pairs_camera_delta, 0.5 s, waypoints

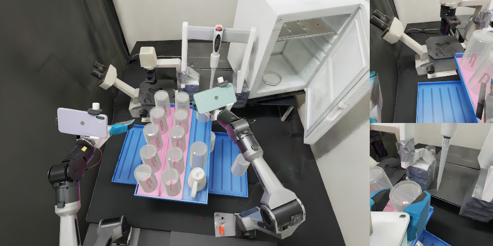R 81 -93 903, -26 -42 87, 95 -29 14, 71. L -277 -20 809, 16 -48 86, 98 13 -11, 116. Camera 993, -1 -56 -83

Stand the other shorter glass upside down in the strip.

R: position x=+29 y=+37 z=-40 rotation rx=-3.4 ry=-1.2 rz=-2.2 grip=+9 | L: position x=+0 y=+0 z=+0 grip=+1
